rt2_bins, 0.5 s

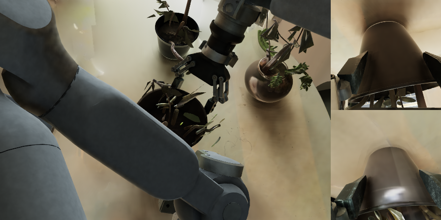R 506 31 77, -42 34 -84, -66 -75 2, 72. L 408 78 75, 64 6 -76, 12 98 17, 73. Camera -7 206 845, 55 -14 -82, -8 -99 12

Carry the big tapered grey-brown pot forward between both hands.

0 128 128 128 127 129 128 52 128 128 129 128 128 128 51
